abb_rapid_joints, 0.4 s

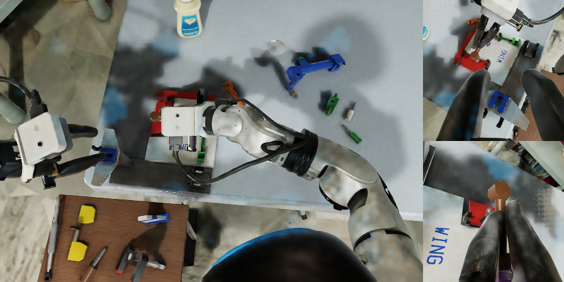R joints -67 -32 47 9 14 34 23, 390 21 83, 56 60 -57, 82 -30 49, 9. L joints -105 78 -98 27 -71 -13 -74, 323 143 205, 12 -79 -61, -99 -2 -17, 26. Camera 111 33 661, 33 -11 -94, -32 -95 0
T_ROB_R: MoveAbsJ [-66.7,-31.8,47.0,9.0,13.7,33.9,23.3], vmax, fine, tool0;
T_ROB_R: g_MoveTo 9.1;
T_ROB_L: MoveAbsJ [-105.1,78.3,-98.4,27.1,-70.6,-13.2,-74.0], vmax, fine, tool0;
T_ROB_L: g_MoveTo 26.3;

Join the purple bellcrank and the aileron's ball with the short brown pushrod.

T_ROB_R: MoveAbsJ [-69.1,-29.3,48.3,12.1,13.2,40.0,22.2], vmax, fine, tool0;
T_ROB_R: g_MoveTo 0.0;
T_ROB_L: g_MoveTo 26.6;
